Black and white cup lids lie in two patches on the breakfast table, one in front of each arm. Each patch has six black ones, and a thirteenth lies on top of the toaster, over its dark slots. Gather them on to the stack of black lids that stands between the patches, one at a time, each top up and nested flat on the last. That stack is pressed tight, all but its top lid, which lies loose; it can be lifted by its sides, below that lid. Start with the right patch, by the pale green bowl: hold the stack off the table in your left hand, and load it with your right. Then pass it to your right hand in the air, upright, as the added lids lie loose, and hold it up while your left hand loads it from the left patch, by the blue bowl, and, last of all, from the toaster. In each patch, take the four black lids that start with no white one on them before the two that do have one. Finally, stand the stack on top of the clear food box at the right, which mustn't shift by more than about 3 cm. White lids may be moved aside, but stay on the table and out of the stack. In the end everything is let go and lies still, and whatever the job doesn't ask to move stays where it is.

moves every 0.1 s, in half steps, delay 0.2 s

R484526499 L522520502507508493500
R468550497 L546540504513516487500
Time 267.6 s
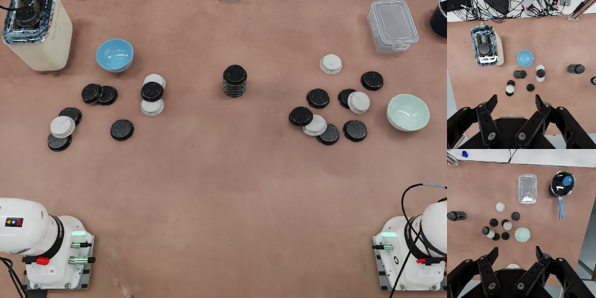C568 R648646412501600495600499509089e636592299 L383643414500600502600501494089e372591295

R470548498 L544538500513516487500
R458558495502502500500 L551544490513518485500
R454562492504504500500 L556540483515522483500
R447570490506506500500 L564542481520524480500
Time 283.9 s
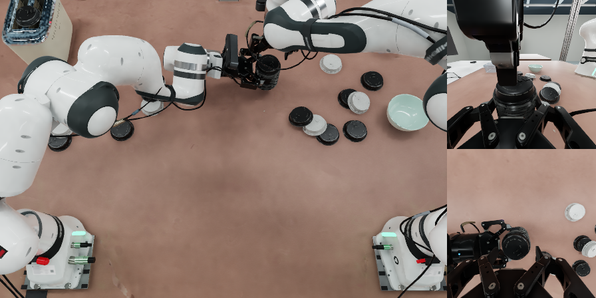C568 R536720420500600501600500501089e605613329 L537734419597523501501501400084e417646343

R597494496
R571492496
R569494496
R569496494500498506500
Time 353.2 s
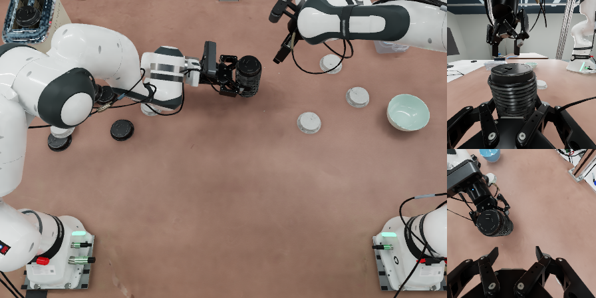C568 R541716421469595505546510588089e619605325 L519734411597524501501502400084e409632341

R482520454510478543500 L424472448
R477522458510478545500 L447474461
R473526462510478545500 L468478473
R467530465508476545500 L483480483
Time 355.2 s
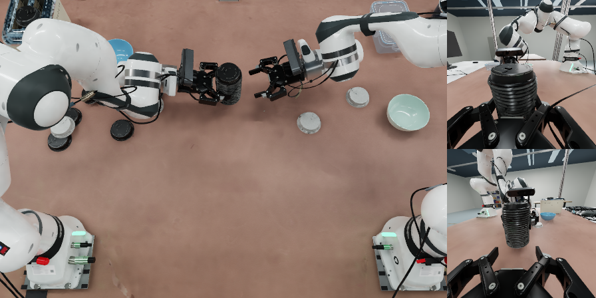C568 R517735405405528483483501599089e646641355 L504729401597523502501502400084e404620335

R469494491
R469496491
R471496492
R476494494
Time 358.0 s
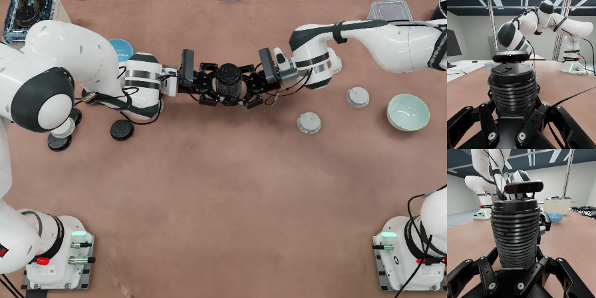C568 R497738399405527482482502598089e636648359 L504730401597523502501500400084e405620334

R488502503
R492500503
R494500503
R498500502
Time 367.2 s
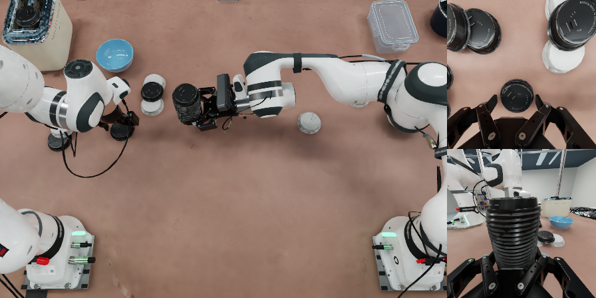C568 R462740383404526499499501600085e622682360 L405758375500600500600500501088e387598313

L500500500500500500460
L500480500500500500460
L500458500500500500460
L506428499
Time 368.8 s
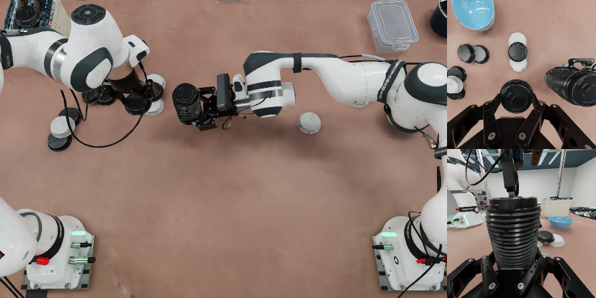C568 R462740383404526499499500600085e622682360 L432716379502600499600498497075e375591292

L578444504500498506490
L582472509500496506490
L583494511497496508490
L579508513497496508490
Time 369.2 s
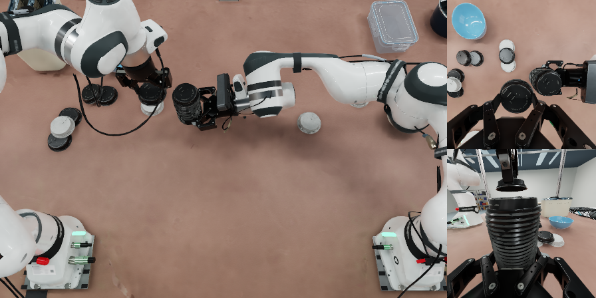C568 R462740383404526499499500600085e622682360 L445705380503600501600497495075e378591292

L555508509495496508490
L546510508496494506490
L536508507498494506490
L534504505498494504490
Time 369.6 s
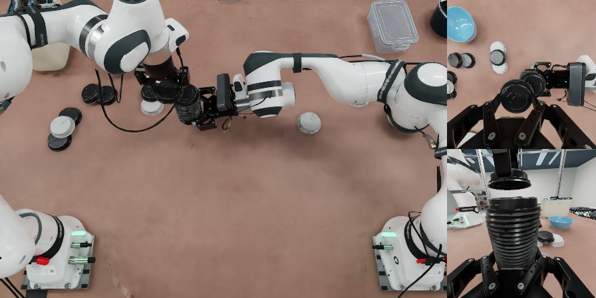C568 R462740383404526499499500600085e622682360 L457706382502600501600498494075e384593297

L532502503498494504490
L528500500498494504490
L524500502498494504490
L520498500500494504490
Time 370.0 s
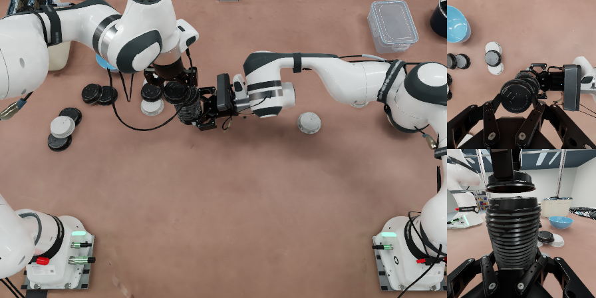C568 R462740383404526499499500600085e622682360 L462708383501600500600499494075e388594300

L518498499500494504490
L518498499500494504490
L516498501500494504490
L512496501500494504490
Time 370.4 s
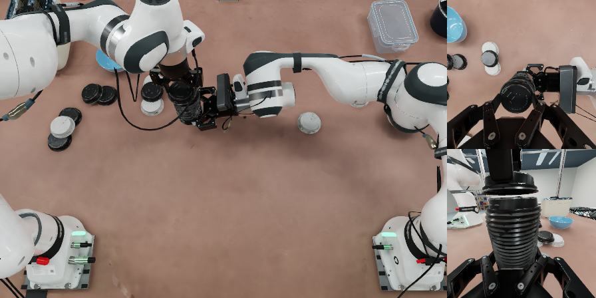C568 R462740383404526499499500600085e622682360 L465709383501600500600499494075e390595302

L506494500500494504490
L502492500500492502490
L500490498500492502490
L500490498500494502490
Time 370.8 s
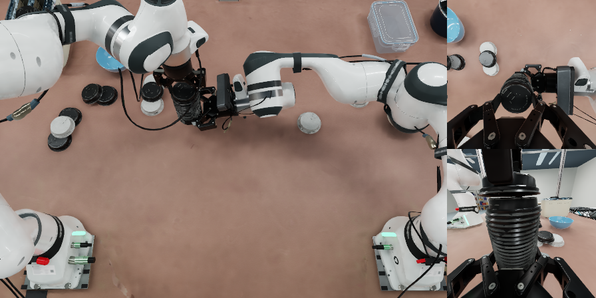C568 R462740383404526499499500600085e622682360 L467710383501600500600499493075e391596303

L498490498
L496492498
L494494500
L494498501
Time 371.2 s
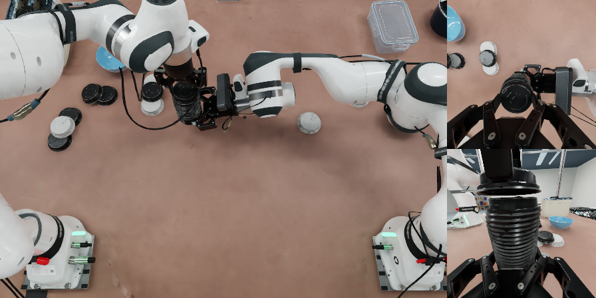C568 R462740383404526499499500600085e622682360 L467709383501600500600499496074e391596303

L494498501
L494500500
L496500500
hold
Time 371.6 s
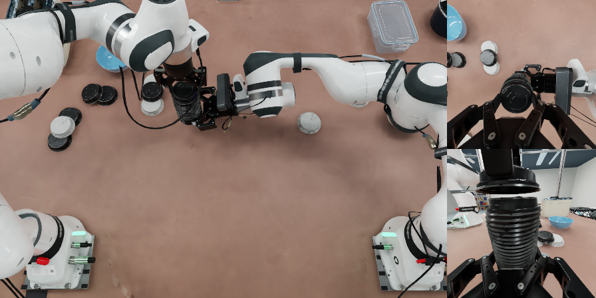C568 R462740383404526499499500600085e622682360 L467709383500600500600500497074e392596303

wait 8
L498510502
L498520504
L500530504
L500536504
L503532508
L505526508
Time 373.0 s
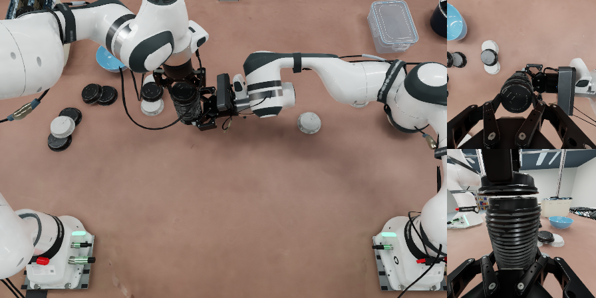C568 R462740383404526499499500600085e622682360 L466710383499600499600500496074e392596303

L507520509
L505518508
L505518508
L505518508
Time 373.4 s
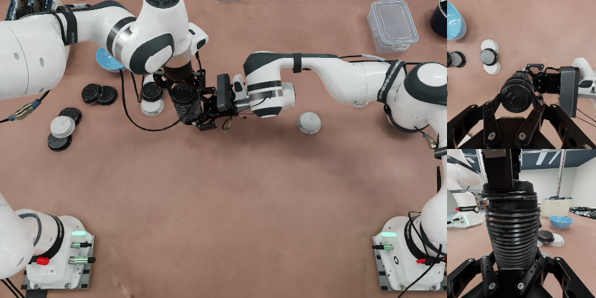C568 R462740383404526499499500600085e622682360 L466711383499600499600501496074e392596303

L505518506
L504514504
L504504504500500500515
L502496502500500500515
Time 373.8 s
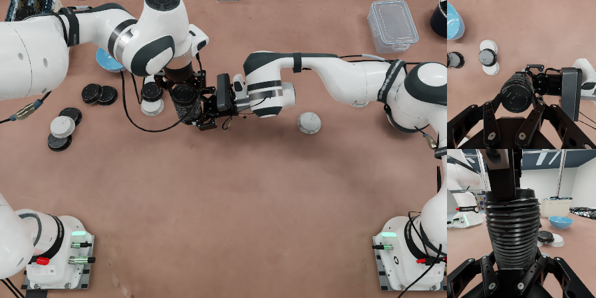C568 R462740383404526499499500600085e622682360 L466713383500600500600500497074e393596304

R498496500 L502478504500500500515
L500460504500500500509
L495450508
L487442509
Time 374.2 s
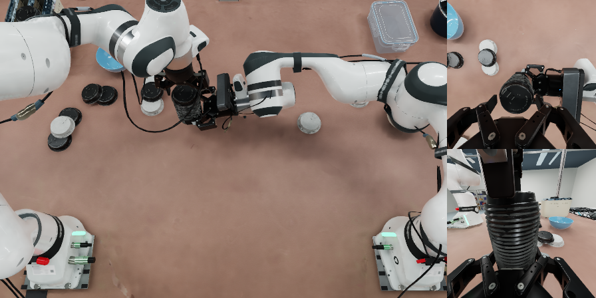C568 R462739383403526499499500600085e622682360 L467714384500600500600500497089e393596304

L471446514
L458452519
L437462529
L424470540
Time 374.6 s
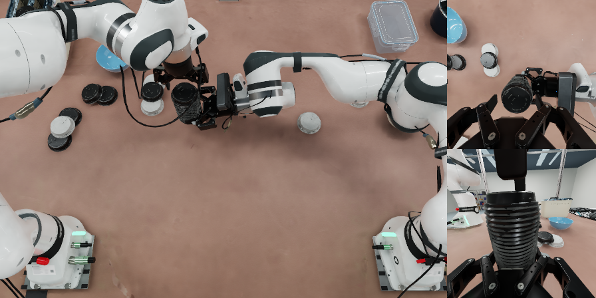C568 R462739383403526499499500600085e622682360 L466710387500600501600500497088e392596304

L414476547498504502500
L431478530
L431482528
L431486528
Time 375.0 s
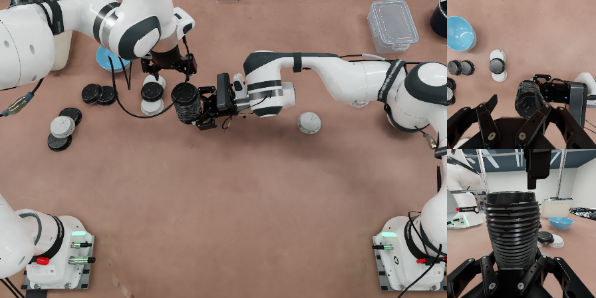C568 R462739383403526499499500600085e622682360 L457708394500600501600500496088e390596305

L438486525
L433500529
L433514529
L440536527
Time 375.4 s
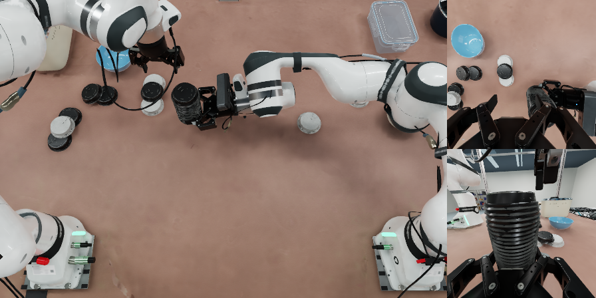C568 R462739383403526499499500600085e622682360 L448708400500600501600500495088e389596306

L448554528496502500500
L462574523
L474586518
L485582513498502496500
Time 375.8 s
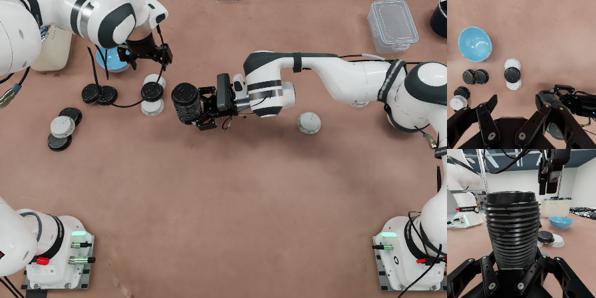C568 R462739383404526499499500600085e622682360 L439712405499600501600501495088e388596308

L489584509
L489584507497502494500
L489582507497500494500
L492562505497500494500
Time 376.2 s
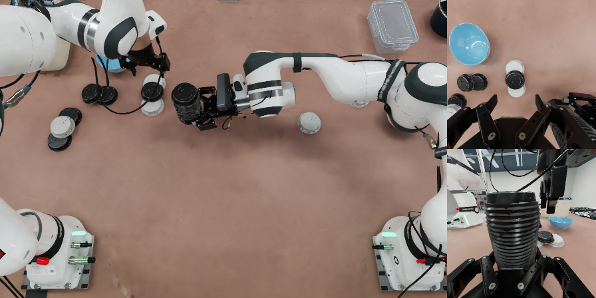C568 R462739383404526499499500600085e622682360 L435725408497600501600503493088e391600314

L494554505497498494500
L496544504497498494500
L498538504499498494500
L498534504499498494500e494512524
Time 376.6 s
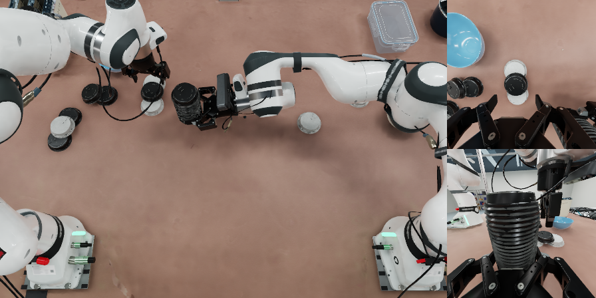C568 R462739383404526499499500600085e622682360 L432738409497600501600503492088e395604319

L500528502499498494500e492510521
L500522500497498494500
L500518500
L502514500
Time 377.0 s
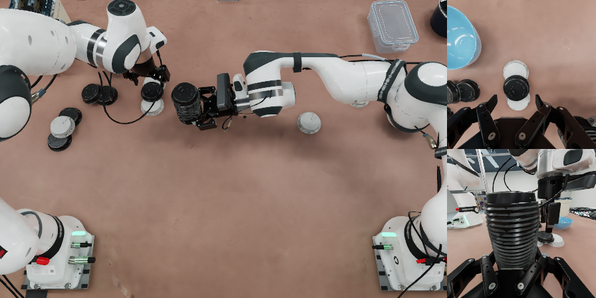C568 R462739383404526499499500600085e622682360 L431744410498600501600502492088e396606323

L506514500
L506514500
L508510501
L508506501
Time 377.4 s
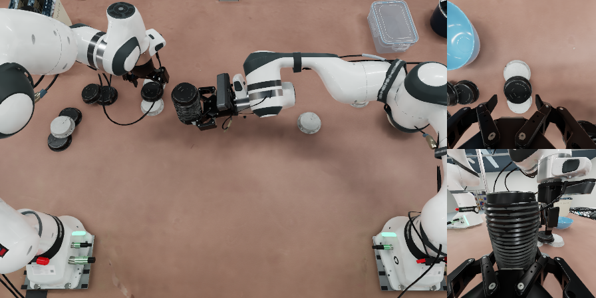C568 R462739383404526499499500600085e622682360 L430746410498600500600502492088e396607324

L508500501
L510496501
L510496501
L510496501
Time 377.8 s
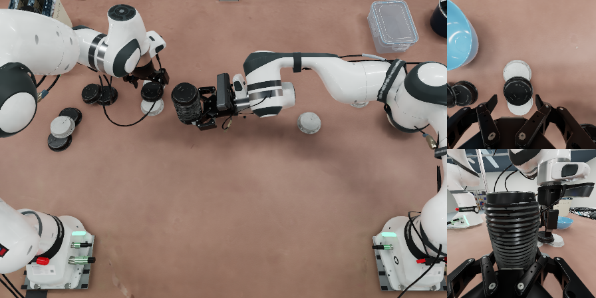C568 R462739383404526499499500600085e622682360 L430748410497600500600503492088e396608325

L510496501
L508494501
L506494500
L504496498
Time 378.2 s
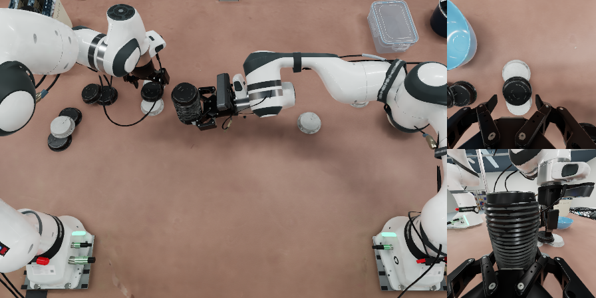C568 R462739383404526499499500600085e622682360 L430748410499600500600501492088e396608326

L502498498
hold
hold
hold
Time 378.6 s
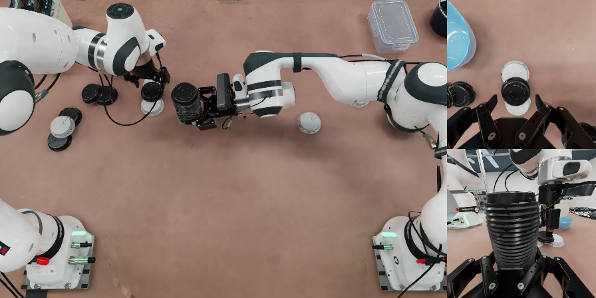C568 R462739383404526499499500600085e622682360 L431748411500600500600500492088e395608326

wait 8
L496512502502490502500
L492528503502480502500
L492538503502480502500
L492546505504486502500
L495540508504490502500
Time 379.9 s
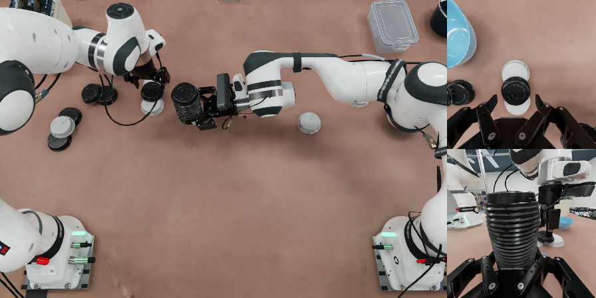C568 R462739383404526499499500600085e622682360 L431748410500600499600500496088e395608326

L497532508504494502500
L499520508504494500500
L501514510506494500500
L501510512506494500500
